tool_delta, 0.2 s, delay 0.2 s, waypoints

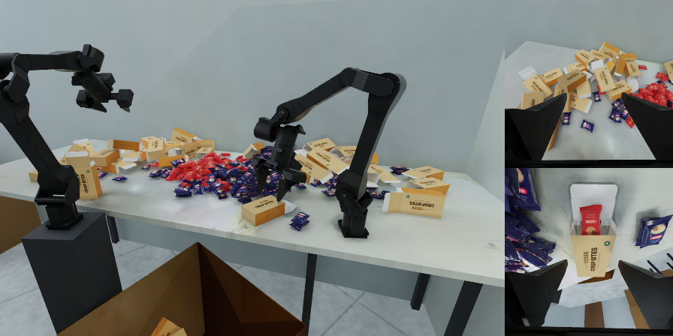R 52 334 684, -28 93 -24, 60 -2 -80, 79. L -511 134 975, 5 67 74, 100 -2 -5, 86. Camera 405, 0 35 94, 100 0 0

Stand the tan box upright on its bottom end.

R500500507500502499499 L500501500500500500501
